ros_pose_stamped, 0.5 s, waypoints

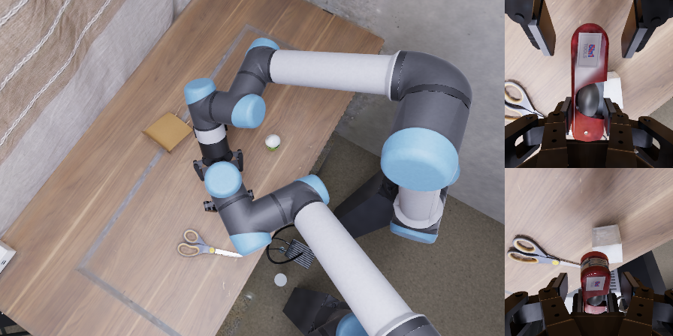R 489 69 164, -42 41 -81, -71 -70 1, 53. L 440 117 152, 0 0 -100, -71 -71 0, 30. Camera 288 256 1132, 15 -26 -95, -87 -50 0
right_pose: {position: {x: 0.4895, y: 0.0691, z: 0.1639}, orientation: {x: -0.877, y: 0.368, z: 0.287, w: 0.116}}
right_gripper: {position: 0.0534}
left_pose: {position: {x: 0.4399, y: 0.1173, z: 0.1516}, orientation: {x: 0.923, y: -0.384, z: 0.002, w: 0.000}}
left_gripper: {position: 0.0297}

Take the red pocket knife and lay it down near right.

right_pose: {position: {x: 0.4815, y: 0.0759, z: 0.1511}, orientation: {x: -0.877, y: 0.368, z: 0.287, w: 0.116}}
right_gripper: {position: 0.0526}
left_pose: {position: {x: 0.4399, y: 0.1173, z: 0.1516}, orientation: {x: 0.923, y: -0.385, z: 0.002, w: 0.000}}
left_gripper: {position: 0.0000}
